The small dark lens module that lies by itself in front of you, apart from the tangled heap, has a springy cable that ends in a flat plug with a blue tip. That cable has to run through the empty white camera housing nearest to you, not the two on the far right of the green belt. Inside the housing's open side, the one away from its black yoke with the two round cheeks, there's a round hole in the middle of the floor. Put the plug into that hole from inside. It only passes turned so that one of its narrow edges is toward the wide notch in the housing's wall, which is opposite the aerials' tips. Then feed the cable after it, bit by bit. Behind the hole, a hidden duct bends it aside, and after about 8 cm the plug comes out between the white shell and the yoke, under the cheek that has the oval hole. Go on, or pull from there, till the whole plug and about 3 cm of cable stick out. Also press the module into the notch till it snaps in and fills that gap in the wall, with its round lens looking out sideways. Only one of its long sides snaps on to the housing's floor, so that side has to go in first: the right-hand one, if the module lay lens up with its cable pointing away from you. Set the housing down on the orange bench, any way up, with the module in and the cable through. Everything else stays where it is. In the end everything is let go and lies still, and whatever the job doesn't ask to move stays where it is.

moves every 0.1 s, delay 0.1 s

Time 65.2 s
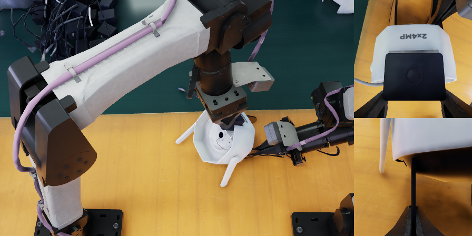C566 R529667298411544487486502599003 L509630305509597479539477411051

L501494501
L509495505502500494490
L511496505502500494490
L511497505502500494490
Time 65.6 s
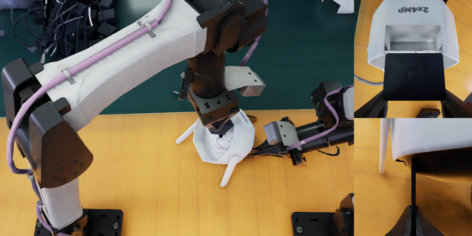C566 R529667298411544487486502599003 L506629304506597478540477411051

L510498505501500494490
L508498504501500495490
L506498502500500496490
L504498500
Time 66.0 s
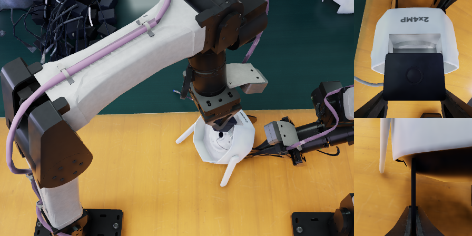C566 R529667298411544487486502599003 L508629306510597480539477411051

L502498499
hold
hold
hold
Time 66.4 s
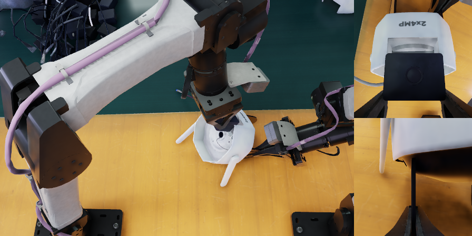C566 R529667298411544487486502599003 L509628306512597479538476411051

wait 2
L498501500
L497503499
L495505498
L494507497
L494508497
L496508497
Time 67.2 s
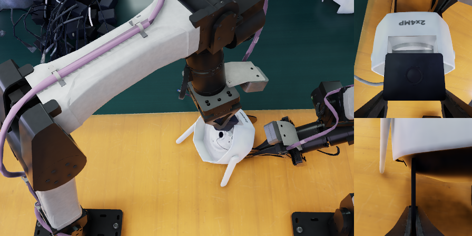C566 R529667298411544487486502599003 L508628305513597480538477410051

L497508498
L497507498
L497507498
L496507498
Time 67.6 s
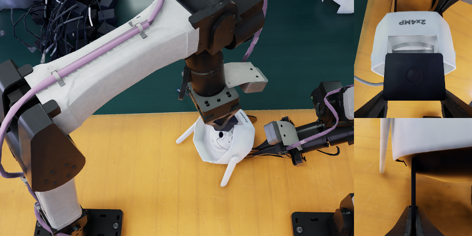C566 R529667298411544487486502599003 L508628305513597480538477410051

L497506498
L498503499
hold
hold
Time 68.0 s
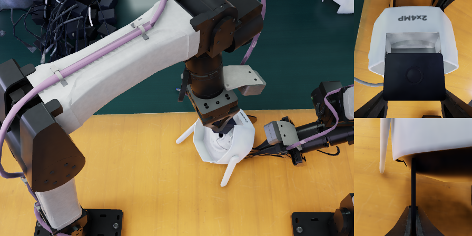C566 R529667298411544487486502599003 L507629305512597479538476411051

hold
L501502500
L502504500
L502506500
L503507500
L503506500
L503504500
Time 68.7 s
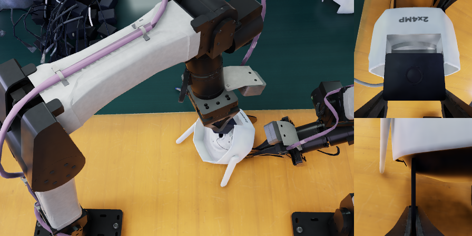C566 R530667298411544486486502599003 L508630305512597480538476411051

L502504499
L501504499
L501504499
L501504499
L501504499
L501504499
L500504499
L500504500
L500504500
L500503500
L500503500
L500502500
hold
